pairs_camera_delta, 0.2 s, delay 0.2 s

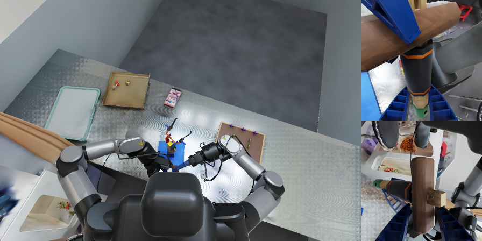R -29 244 992, -89 45 -3, -10 -25 -96, 39. L -82 298 1049, 48 76 45, -41 64 -65, 24. Camera 1193, 2 -43 -90

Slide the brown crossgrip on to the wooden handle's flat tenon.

R: position x=+12 y=-5 z=-1 rotation rx=+0.1 ry=+0.1 rz=+0.1 grip=-1 | L: position x=-1 y=+0 z=+0 rotation rx=-0.1 ry=-0.2 rz=+0.1 grip=-24
